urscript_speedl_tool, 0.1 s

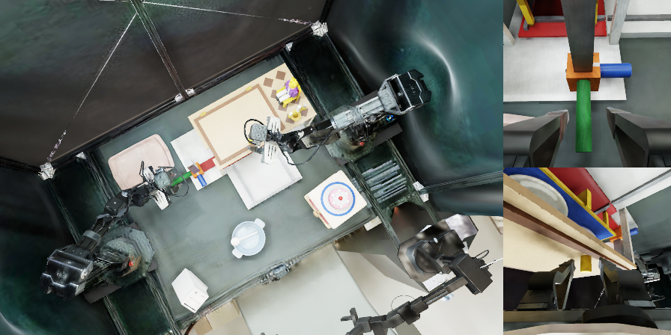R -1 1267 262, -73 67 12, -15 1 -99, 32. L -264 1379 144, 61 71 36, 49 1 -87, 35. Camera 1459, 0 99 14, 100 0 0

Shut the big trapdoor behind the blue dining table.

speedl(in_tool([-0.006, 0.003, -0.119, 0.02, 0.03, 0.01]), a=5) # right
rq_move(124) # right
speedl(in_tool([0.000, 0.000, 0.000, 0.00, 0.00, 0.00]), a=5) # left
rq_move(109) # left
